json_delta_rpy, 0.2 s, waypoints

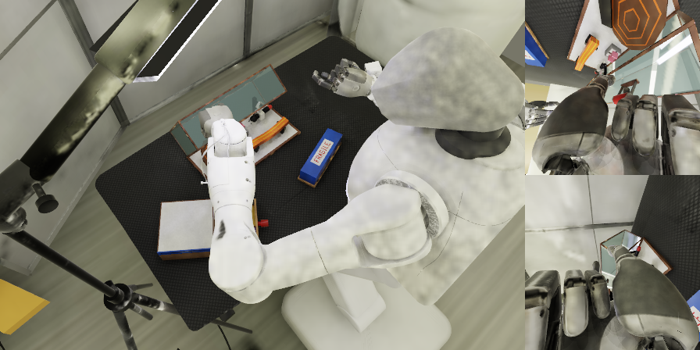R 496 -143 233, 99 7 -11, -1 -78 -62, 34, tips -42 -76 200, -38 -116 199, -18 -77 99, 1 -78 93, 19 -85 82. L 554 201 197, 36 -22 -91, 93 1 37, 28, tips -47 79 196, -45 116 197, -21 74 101, -1 77 95, 18 83 84. Camera -48 557 1043, 40 -33 -86, -64 -76 0

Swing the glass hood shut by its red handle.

{"right": {"position": {"x": -0.2, "y": 0.5, "z": 0.1}, "rotation": {"roll": -0.1, "pitch": 0.0, "yaw": -0.1}, "grip": 0.37, "thumb": {"thumb_x": 0.1, "thumb_y": -0.4, "thumb_z": -0.1}, "index": {"index_x": 0.5, "index_y": 1.6, "index_z": -0.5}}, "left": {"position": {"x": -18.2, "y": 0.7, "z": -9.6}, "rotation": {"roll": -0.8, "pitch": 0.9, "yaw": 0.2}, "grip": 0.32, "thumb": {"thumb_x": 0.4, "thumb_y": 0.8, "thumb_z": -0.3}, "ring": {"ring_x": 0.0, "ring_y": 0.1, "ring_z": -0.1}}}
